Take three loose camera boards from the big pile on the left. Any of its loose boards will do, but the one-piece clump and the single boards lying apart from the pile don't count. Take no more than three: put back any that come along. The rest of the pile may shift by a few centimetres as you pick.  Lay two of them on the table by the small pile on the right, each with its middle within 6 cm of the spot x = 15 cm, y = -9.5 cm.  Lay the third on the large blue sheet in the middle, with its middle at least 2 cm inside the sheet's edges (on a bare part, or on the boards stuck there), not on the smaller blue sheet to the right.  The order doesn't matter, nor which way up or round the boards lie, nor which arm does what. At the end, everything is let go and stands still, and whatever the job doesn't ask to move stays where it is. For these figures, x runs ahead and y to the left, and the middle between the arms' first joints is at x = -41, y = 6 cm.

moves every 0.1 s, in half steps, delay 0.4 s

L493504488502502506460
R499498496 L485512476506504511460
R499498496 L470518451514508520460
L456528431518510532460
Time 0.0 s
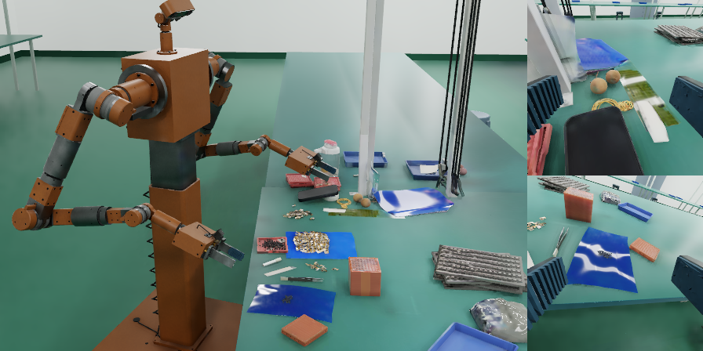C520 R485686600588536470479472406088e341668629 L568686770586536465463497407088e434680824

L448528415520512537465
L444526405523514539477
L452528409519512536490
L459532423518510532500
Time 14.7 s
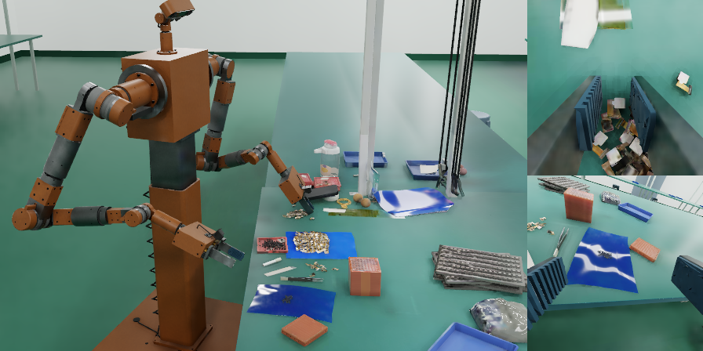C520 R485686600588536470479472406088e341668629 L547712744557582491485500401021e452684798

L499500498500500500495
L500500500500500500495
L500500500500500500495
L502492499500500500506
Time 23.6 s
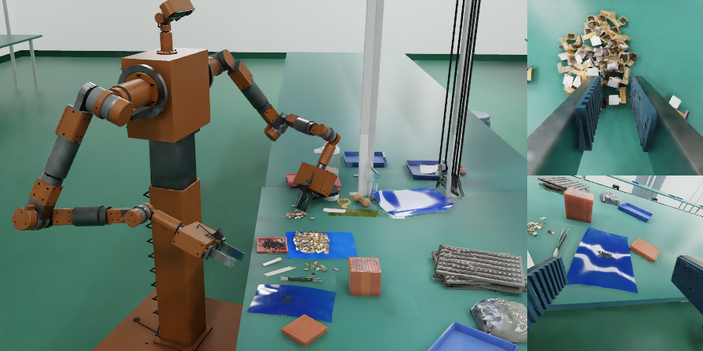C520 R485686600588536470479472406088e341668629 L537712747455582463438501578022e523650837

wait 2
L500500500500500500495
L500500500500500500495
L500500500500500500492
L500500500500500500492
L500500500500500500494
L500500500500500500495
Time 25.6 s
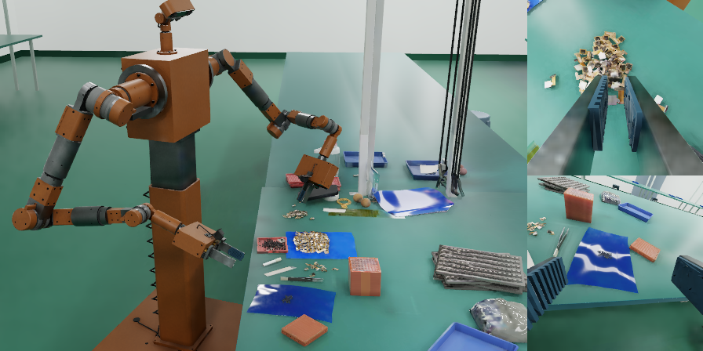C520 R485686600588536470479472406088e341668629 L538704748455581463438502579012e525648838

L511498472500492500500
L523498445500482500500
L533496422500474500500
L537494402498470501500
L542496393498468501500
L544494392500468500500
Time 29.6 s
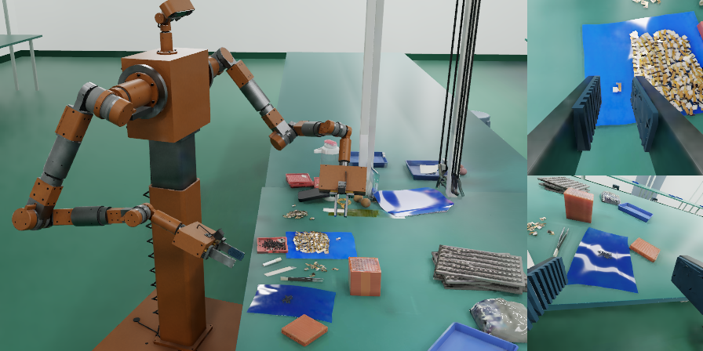C520 R485686600588536470479472406088e341668629 L567693691490581442402500518024e529649795

hold
hold
hold
hold
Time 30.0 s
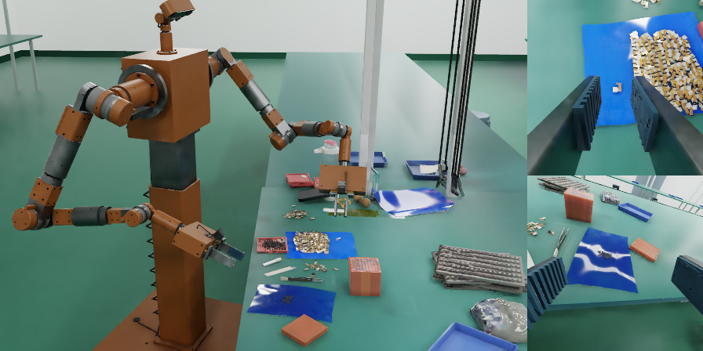C520 R485686600588536470479472406088e341668629 L567693691490581442402500518024e529649795

hold
hold
hold
hold
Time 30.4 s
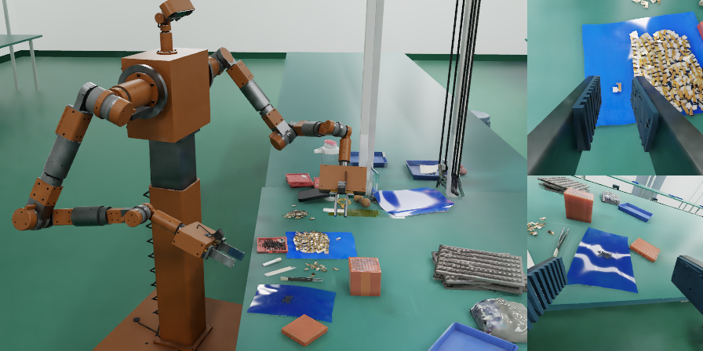C520 R485686600588536470479472406088e341668629 L567693691490581442402500518024e529649795

done
